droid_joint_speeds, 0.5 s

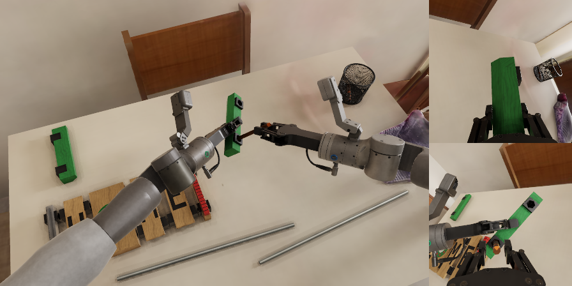R joints 71 80 -104 -105 104 -5 17, 488 -225 184, 71 64 -29, 46 -74 -50, 27. L joints -61 10 83 -67 -118 5 16, 567 -182 116, 56 -71 -43, -28 -65 71, 40. Camera 121 20 811, 50 -18 -85, -33 -94 0

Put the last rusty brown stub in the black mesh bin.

[0.00, 0.00, 0.00, 0.02, -0.01, 0.01, 0.02, 1.00, 0.00, 0.00, 0.00, 0.00, 0.00, 0.00, 0.00, 1.00]
